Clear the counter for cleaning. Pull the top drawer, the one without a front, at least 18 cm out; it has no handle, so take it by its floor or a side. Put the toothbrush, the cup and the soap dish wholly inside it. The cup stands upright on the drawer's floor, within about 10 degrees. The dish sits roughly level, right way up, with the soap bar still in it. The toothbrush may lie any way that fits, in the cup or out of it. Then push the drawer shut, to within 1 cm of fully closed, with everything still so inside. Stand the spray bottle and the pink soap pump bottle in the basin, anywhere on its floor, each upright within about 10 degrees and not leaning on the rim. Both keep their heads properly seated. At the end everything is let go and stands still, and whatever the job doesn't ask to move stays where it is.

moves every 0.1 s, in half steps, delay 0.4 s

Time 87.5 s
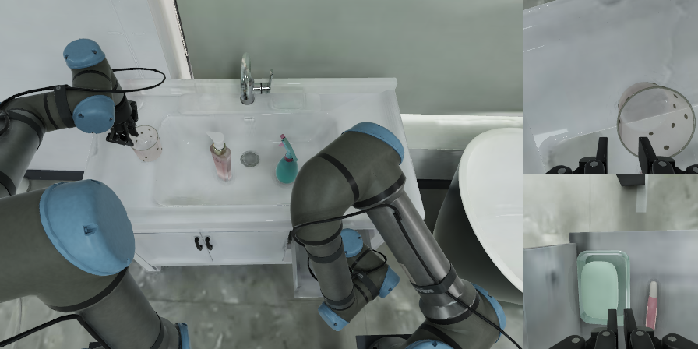C563 R574806319518598501402518497009 L408717386500600500523500597030

R512374493
R512374493500500502509
R512372495
R518374495500500500508
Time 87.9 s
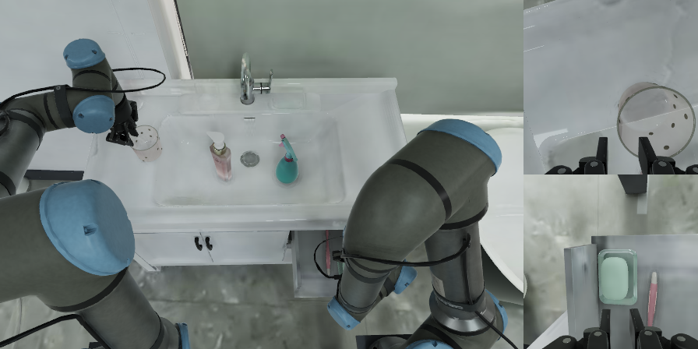C563 R576782318519598500402519497019 L408717386500600500523500597030

R524374496
R540380497502504502511
R550382499502508506507
R566392500503514508515
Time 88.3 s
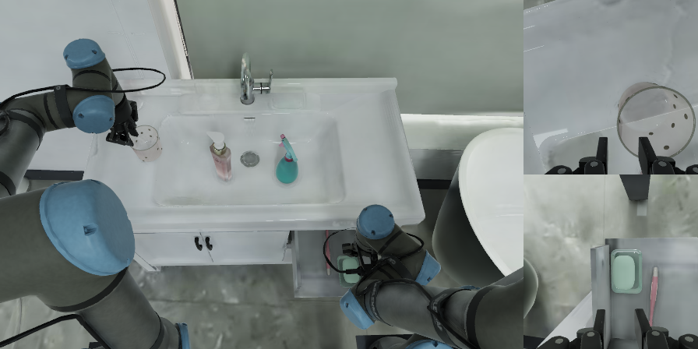C563 R579756316518598500402518496029 L408717386500600500523500597030

R574398499501516508508
R584406501501518510516
R588408502501518510508
R590410502503518510516
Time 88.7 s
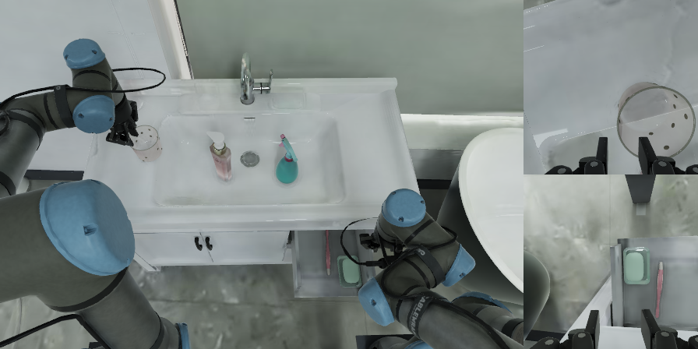C563 R586737316517599500401517500040 L408717386500600500523500597030

R592410502503516508508
R590412502501516508516
R592412502501516508508
R590412500501518510516
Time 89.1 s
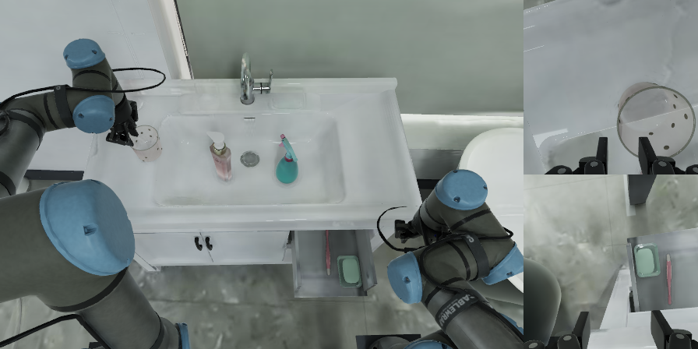C563 R602720316511599499401511511056 L408717386500600500523500597030

R592412500501518510508
R584420501501516508515
R576428501501514508506
R544456501500508504506
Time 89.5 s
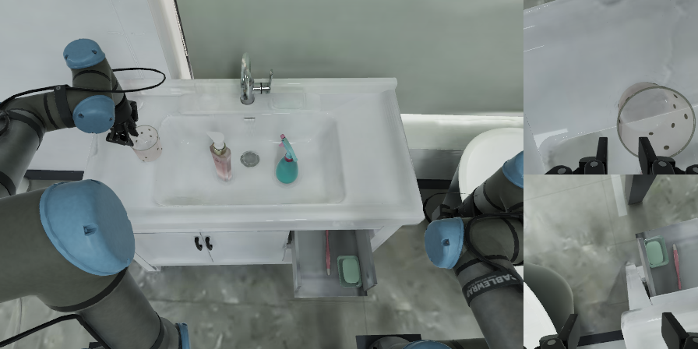C563 R618703316505600499402505521073 L408717386500600500523500597030

R518482501
hold
hold
hold
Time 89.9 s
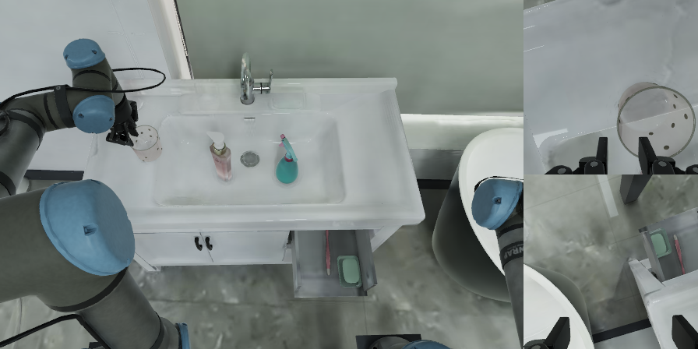C563 R633689317500600499405500531087 L408717386500600500523500597030

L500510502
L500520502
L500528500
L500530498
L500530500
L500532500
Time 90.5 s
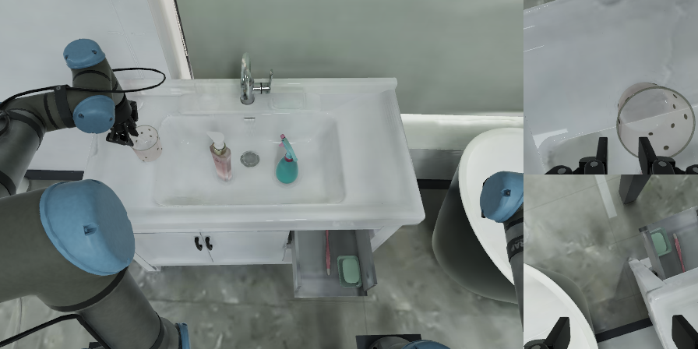C563 R634688317500600499405500532087 L408717387500600500523500597030

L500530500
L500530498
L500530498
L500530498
